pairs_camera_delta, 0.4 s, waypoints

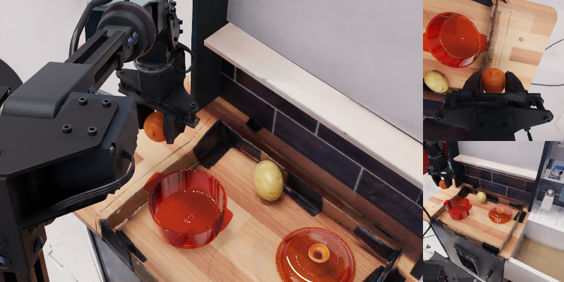R -57 -20 660, 1 62 78, -85 -41 34, 30. Camera 597, 0 -62 -79

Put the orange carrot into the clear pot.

position x=+30 y=+52 z=-35 rotation rx=+0.9 ry=-4.6 rz=-5.8 grip=-15
